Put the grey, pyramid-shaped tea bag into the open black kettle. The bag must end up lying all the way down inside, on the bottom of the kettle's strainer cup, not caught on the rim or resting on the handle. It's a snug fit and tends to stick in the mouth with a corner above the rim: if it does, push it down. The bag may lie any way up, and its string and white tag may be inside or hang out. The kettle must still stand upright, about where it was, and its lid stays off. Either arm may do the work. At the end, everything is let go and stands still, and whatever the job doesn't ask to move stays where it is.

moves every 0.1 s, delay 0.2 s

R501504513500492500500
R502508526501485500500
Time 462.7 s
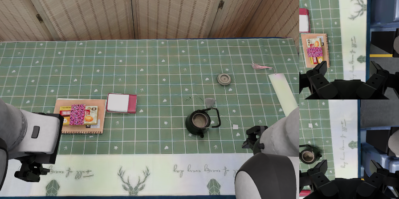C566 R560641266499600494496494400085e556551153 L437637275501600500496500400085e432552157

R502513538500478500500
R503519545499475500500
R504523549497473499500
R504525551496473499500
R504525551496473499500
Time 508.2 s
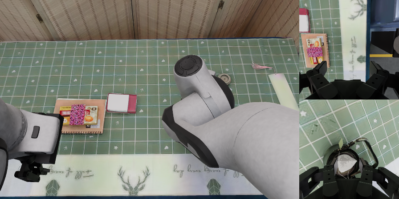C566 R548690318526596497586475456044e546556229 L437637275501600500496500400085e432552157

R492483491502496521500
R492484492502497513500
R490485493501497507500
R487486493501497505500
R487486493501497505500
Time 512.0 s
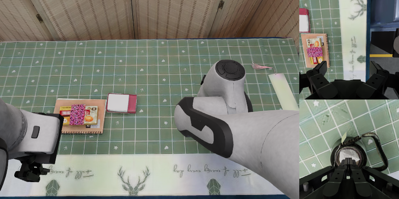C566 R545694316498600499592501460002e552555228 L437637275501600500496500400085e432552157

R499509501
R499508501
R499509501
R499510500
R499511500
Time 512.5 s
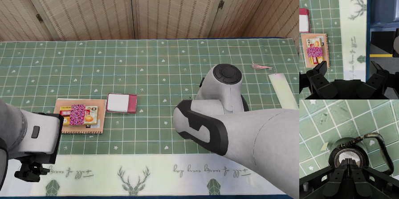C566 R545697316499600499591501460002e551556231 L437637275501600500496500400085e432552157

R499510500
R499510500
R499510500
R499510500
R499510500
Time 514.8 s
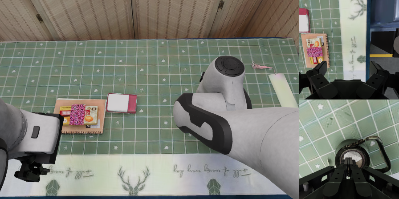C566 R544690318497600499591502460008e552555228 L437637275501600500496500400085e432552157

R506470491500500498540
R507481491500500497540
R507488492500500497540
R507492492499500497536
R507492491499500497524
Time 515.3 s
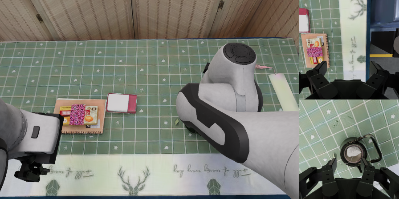C566 R543678319496600500591504460056e554551220 L437637275501600500496500400085e432552157

R507492492499500497512
R507492493
R505492494
R503494495
R502497496
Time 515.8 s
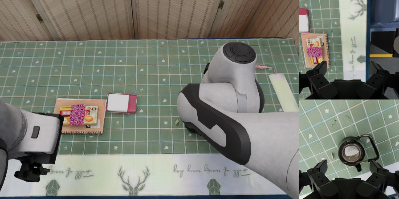C566 R544678318497600499592502460085e554550220 L437637275501600500496500400085e432552157

R500500497
R500502498
R499503500
R499502501
R499501502
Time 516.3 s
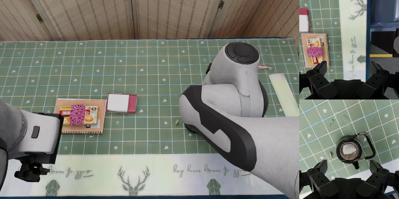C566 R545676316498600499591501459085e554549217 L437637275501600500496500400085e432552157

R499501503
R499501503
R499501503
R499501503
R499501503
R499501503
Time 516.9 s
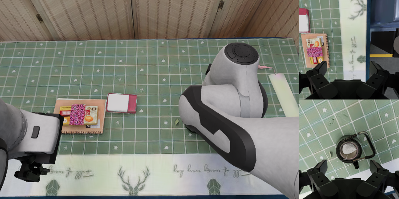C566 R545676316498600499591501460085e554549217 L437637275501600500496500400085e432552157

R500501502
R500501502
R500501502
R500501502
hold
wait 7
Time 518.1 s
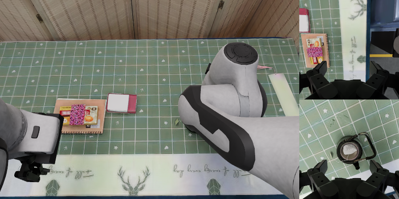C566 R545676316498600499591501460085e554550218 L437637275501600500496500400085e432552157

hold
hold
hold
hold
hold
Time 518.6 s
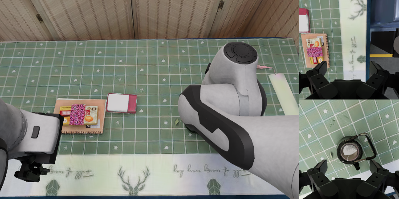C566 R545676317498600499591501460085e554550218 L437637275501600500496500400085e432552157

done
